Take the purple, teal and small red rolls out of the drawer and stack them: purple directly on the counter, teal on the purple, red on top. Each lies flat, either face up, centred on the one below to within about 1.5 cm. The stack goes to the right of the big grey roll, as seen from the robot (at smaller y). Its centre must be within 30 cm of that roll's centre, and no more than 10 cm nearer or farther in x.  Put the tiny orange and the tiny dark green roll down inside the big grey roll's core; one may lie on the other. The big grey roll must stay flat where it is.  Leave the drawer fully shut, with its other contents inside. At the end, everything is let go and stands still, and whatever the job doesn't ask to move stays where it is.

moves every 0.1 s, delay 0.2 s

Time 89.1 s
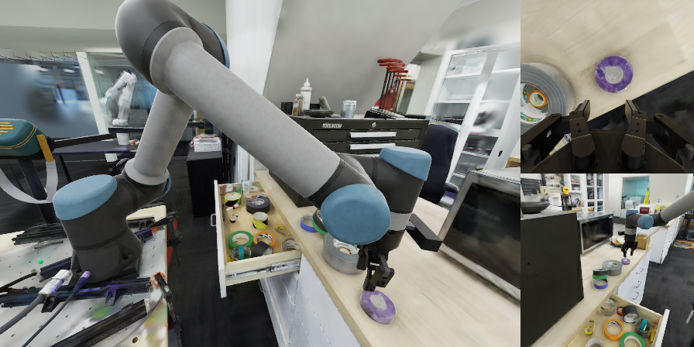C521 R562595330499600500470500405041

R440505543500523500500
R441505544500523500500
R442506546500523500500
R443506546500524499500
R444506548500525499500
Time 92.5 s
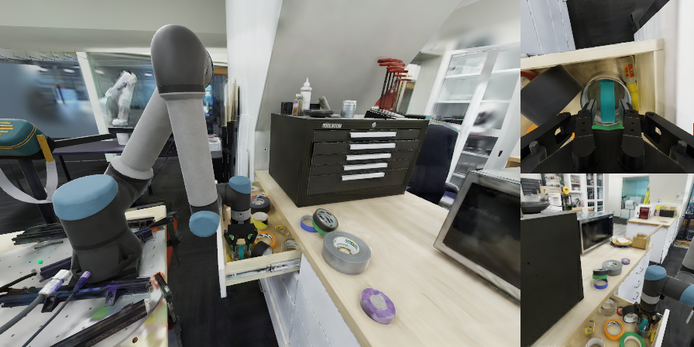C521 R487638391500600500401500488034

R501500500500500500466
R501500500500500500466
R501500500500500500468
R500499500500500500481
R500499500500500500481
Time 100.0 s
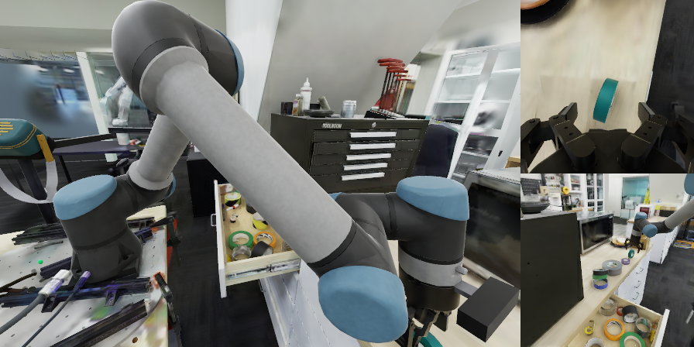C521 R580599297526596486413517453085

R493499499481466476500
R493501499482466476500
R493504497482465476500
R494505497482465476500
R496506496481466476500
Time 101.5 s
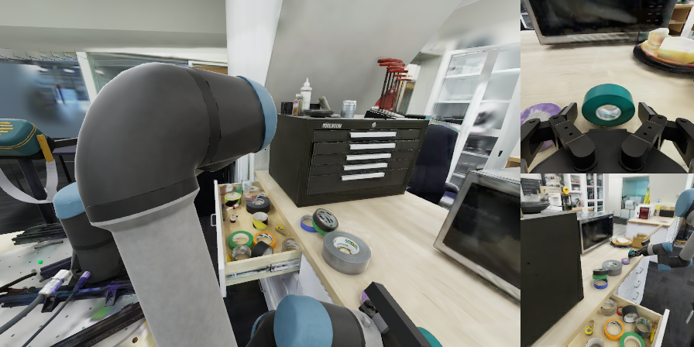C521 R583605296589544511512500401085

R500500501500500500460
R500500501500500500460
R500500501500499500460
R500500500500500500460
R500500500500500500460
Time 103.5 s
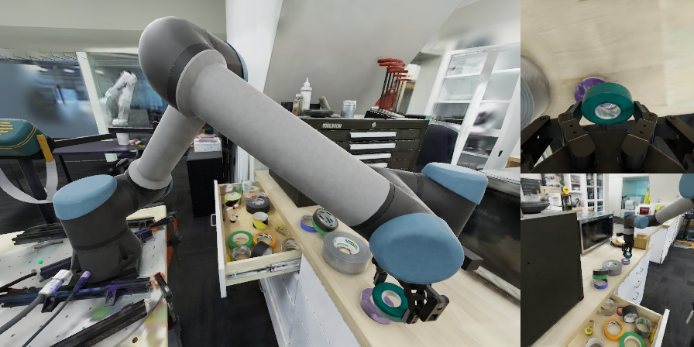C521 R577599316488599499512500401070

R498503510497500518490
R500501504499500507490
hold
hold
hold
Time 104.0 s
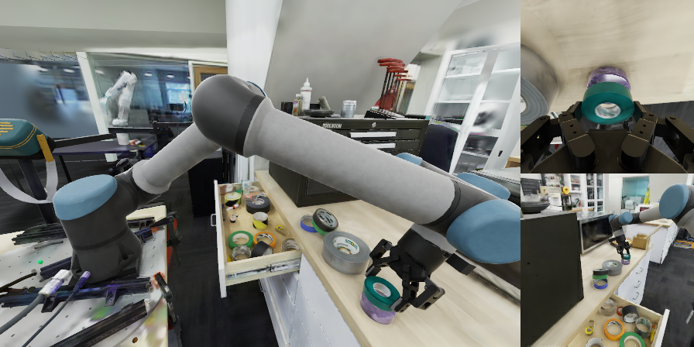C521 R575601321456590495512500401070

hold
R500506498
R500513497
R500515498
R500514499
R500508499
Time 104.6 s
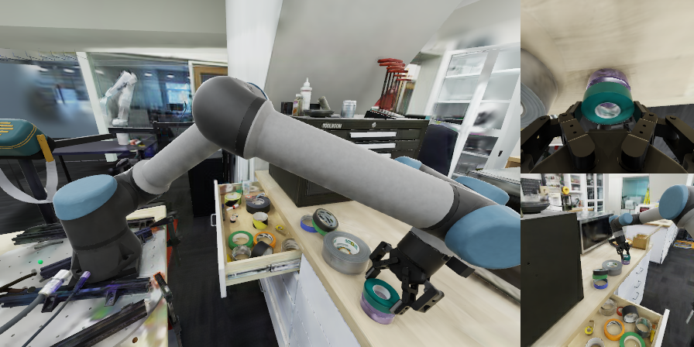C521 R576603321457590495512500401070

R499505499
hold
hold
hold
R500500499500500500516
R500500499500500500516
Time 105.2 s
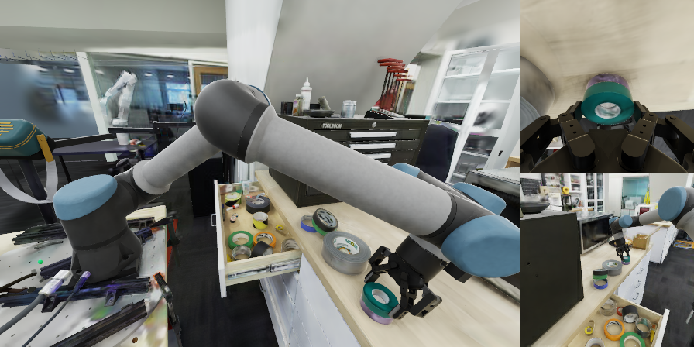C521 R576606321456590495512500401070

R500500500500500500516
R500500500500500500510
hold
hold
R501492500
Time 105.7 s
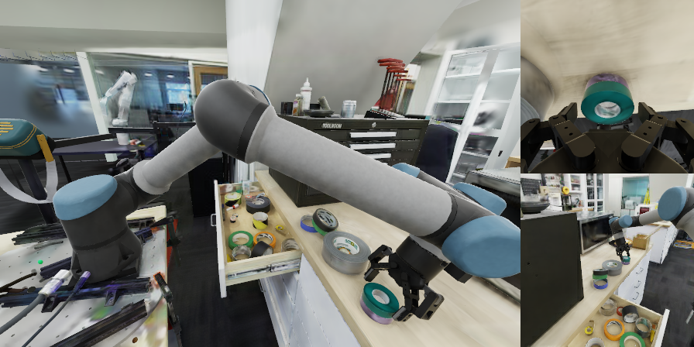C521 R576606321456590495512500401085

R503483500
R505468502
R506457504
R499461509501492500472
R491472514503483500472
R475485523507470500474
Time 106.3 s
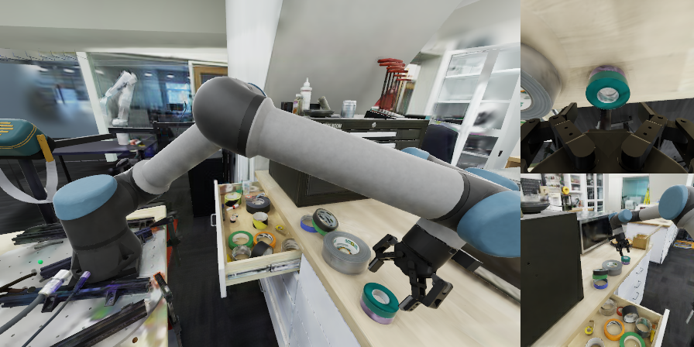C521 R577594321456590495514501401083

R465490530509463500490
R458493535510457501500
R459493535509457500500
R460494535510457500500
R460495535510457500500
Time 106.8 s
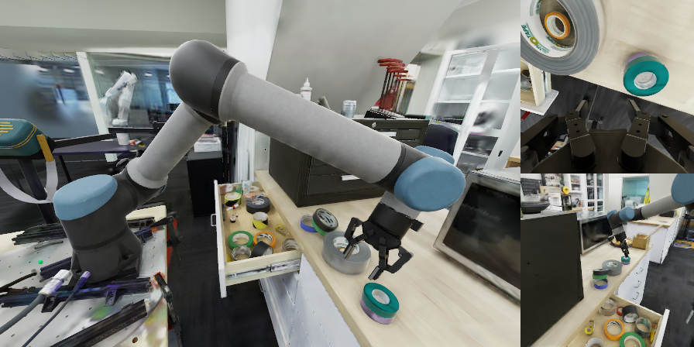C521 R562591334461590483564513425057

R463499536510457501500
R464500537509457501500
R469503536509458501500
R471504536510457501500
R476507534510457501500
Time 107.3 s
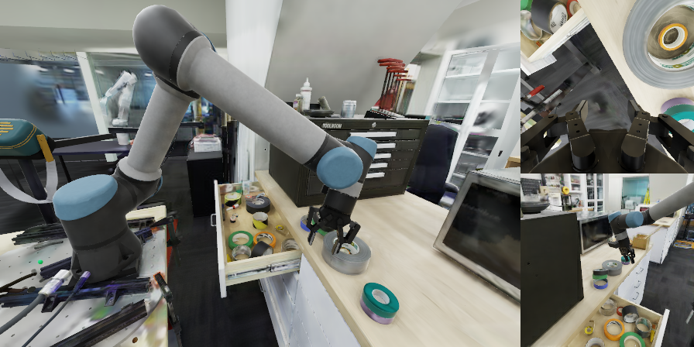C521 R545592350474593475596522484057

R479507534510457501500
R482509533510457500500
R483510534510457500500
R484512534510457501500
R485514535510457501500
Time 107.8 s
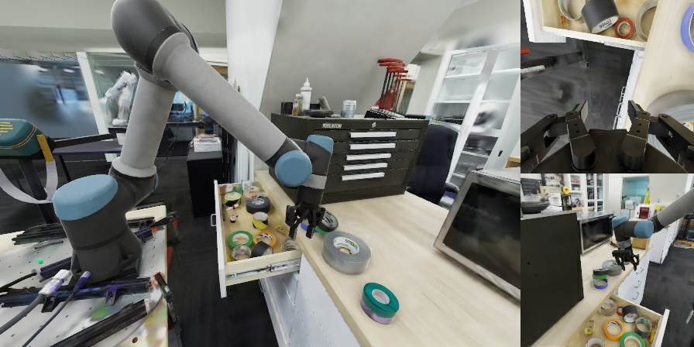C521 R535597364489597478584521551057

R487515533510457501500
R488516533510458501500
R490518530510457501500
R490521528510457501500
R490527525509461501500
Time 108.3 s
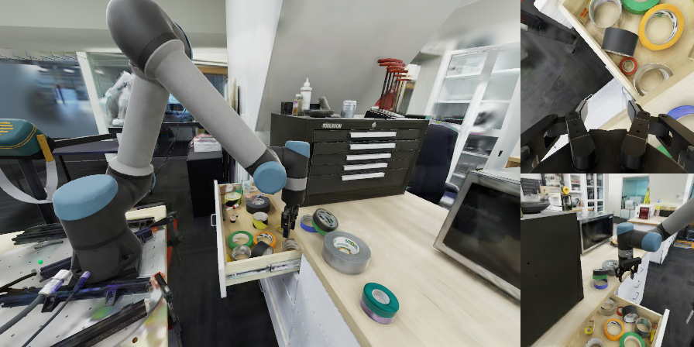C521 R529605379498599490533510594057

R490532525508465501500
R491546521505479501500
R492557518503490500500
R495549511
R497534506
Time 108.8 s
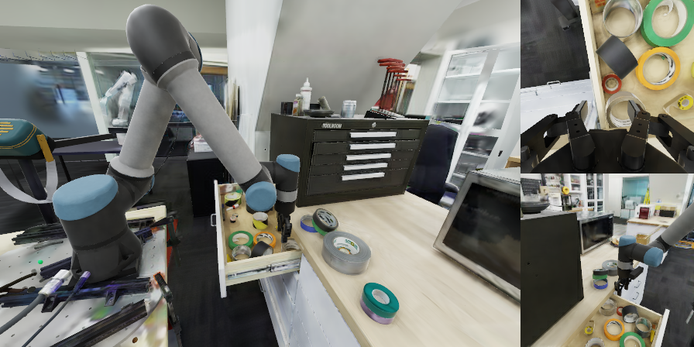C521 R526622388500600500489500599057

R499514502
R499507502
hold
hold
hold
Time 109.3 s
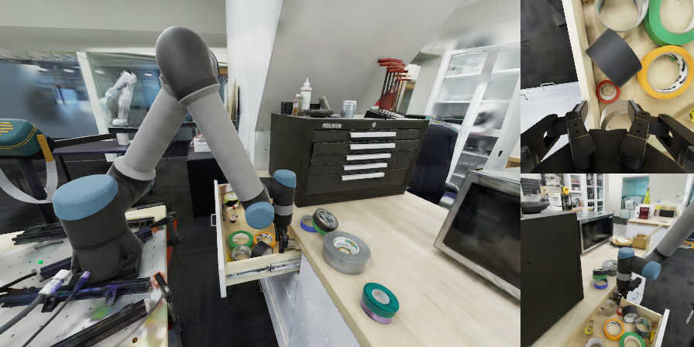C521 R525631389500600500488500599057

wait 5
R500502505494502499471
R500505509489503499471
R499514513486504499473
R499522513487504499489
R499530508492503499500
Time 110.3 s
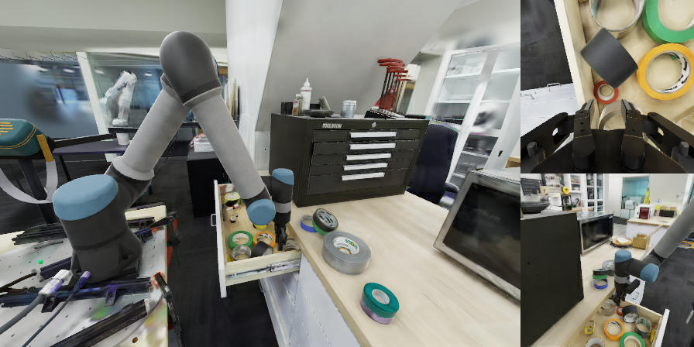C521 R525632392501600492491508599034

R501534503496501499500
R501528499
R501520500
R501508500
R502504500
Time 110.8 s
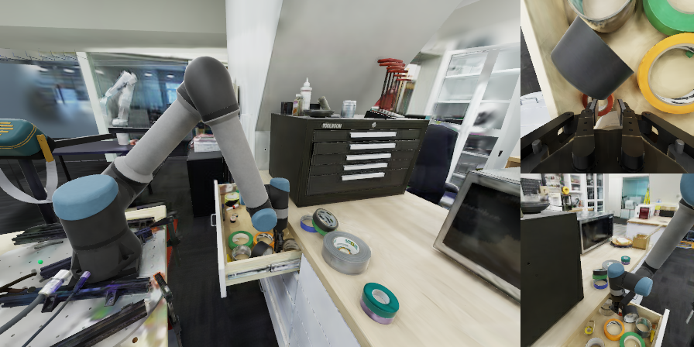C521 R524645394501598483494518598028

R502500499
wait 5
R501502500
R502504499
R501506500
R501506500
R500507501
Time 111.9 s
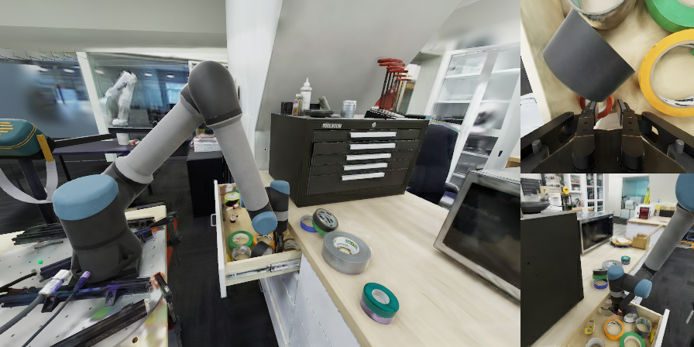C521 R525647394501598482494518598028

R499508501
R497508500
R500500500500500500500
R500500500
R502492500
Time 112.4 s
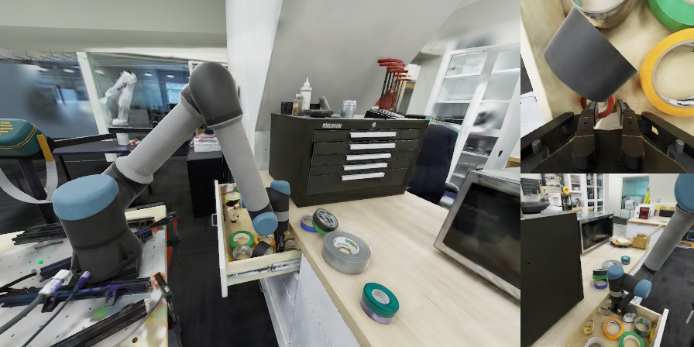C521 R526648394502598482494518598028

R500497500
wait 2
R499498500
R498497501500500501500
R498497501
R498499501
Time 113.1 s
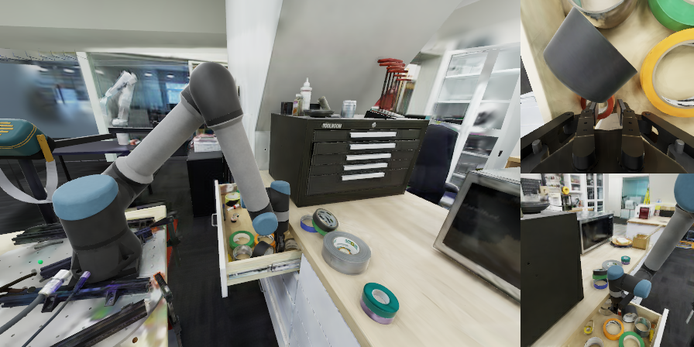C521 R526647394502598482494518598028

R500500501
R500501501
R500502501
R499503501
R499504501
R499505501
R499504501
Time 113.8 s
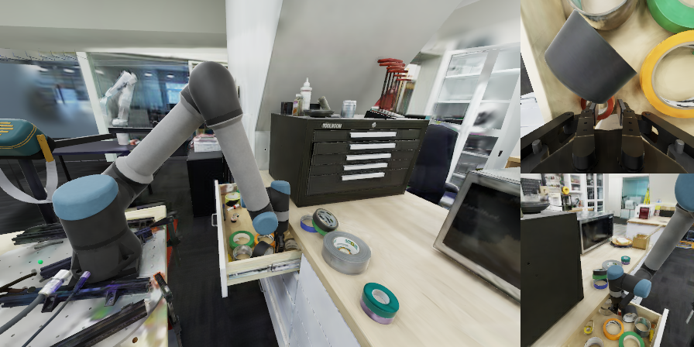C521 R525647394502598482494518598028

R500502501
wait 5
R500502500
R500503500
R500503500
R500503500
